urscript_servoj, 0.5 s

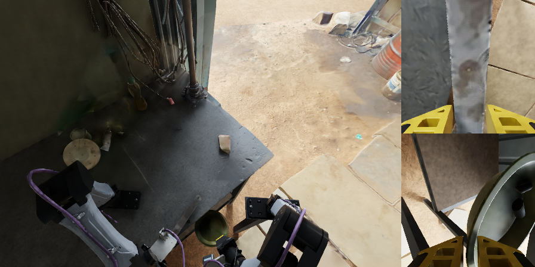R joints 147 114 42 -31 36 26, -124 -114 -54, 47 39 -79, 66 43 61, 7. L joints -135 98 60 -53 0 -104, -199 114 38, 2 3 -100, -52 -85 -3, 24. Camera -154 -41 835, 50 3 -87, 6 -100 0
servoj([2.5643, 1.9885, 0.7265, -0.5336, 0.6217, 0.4620]) # right
rq_move(234) # right
servoj([-2.3565, 1.7189, 1.0414, -0.9270, 0.0028, -1.8078]) # left
rq_move(189) # left

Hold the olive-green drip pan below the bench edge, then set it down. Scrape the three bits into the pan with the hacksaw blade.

servoj([2.5182, 2.0775, 0.8810, -0.6279, 0.6329, 0.3909]) # right
rq_move(255) # right
servoj([-2.4186, 1.6591, 0.9440, -0.8616, 0.0065, -1.8827]) # left
rq_move(255) # left
